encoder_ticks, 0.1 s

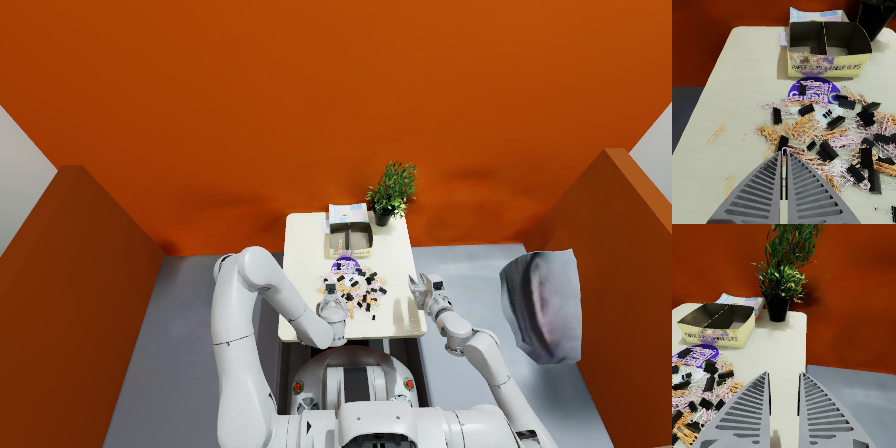R joints -89 -38 9 -144 65 -57 -35, 534 -229 128, 84 11 -53, 14 -99 1, 35. L joints -50 12 149 -142 -159 -52 48, 482 82 77, 62 3 -78, 4 -100 0, 4. Camera -81 60 1238, 62 0 -79, -2 -100 -1
1041,1614,2150,409,2792,1401,1646,35,1480,2185,3749,435,244,1456,2596,4

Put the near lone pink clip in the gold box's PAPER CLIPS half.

1041,1614,2150,409,2792,1401,1646,36,1448,2212,3739,489,230,1549,2574,2
